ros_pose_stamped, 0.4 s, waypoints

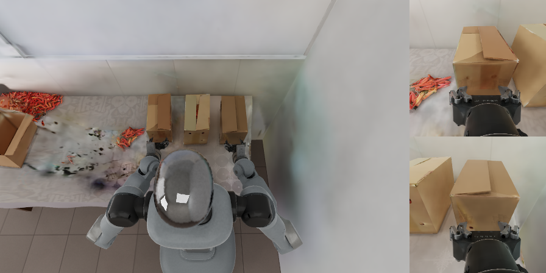R 461 -221 100, 82 5 -57, 6 -100 -1, 80. L 474 228 102, 82 2 -57, 3 -100 1, 82. Camera -127 -45 1298, 45 0 -89, 0 -100 0
right_pose: {position: {x: 0.4609, y: -0.2209, z: 0.0998}, orientation: {x: -0.887, y: -0.023, z: -0.462, w: 0.015}}
right_gripper: {position: 0.0801}
left_pose: {position: {x: 0.4735, y: 0.2281, z: 0.1020}, orientation: {x: -0.886, y: -0.015, z: -0.463, w: 0.002}}
left_gripper: {position: 0.0821}

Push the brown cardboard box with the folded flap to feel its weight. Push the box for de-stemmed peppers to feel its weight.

right_pose: {position: {x: 0.4715, y: -0.2217, z: 0.1000}, orientation: {x: -0.886, y: -0.026, z: -0.463, w: 0.013}}
right_gripper: {position: 0.0793}
left_pose: {position: {x: 0.4832, y: 0.2288, z: 0.1012}, orientation: {x: -0.887, y: -0.013, z: -0.462, w: 0.004}}
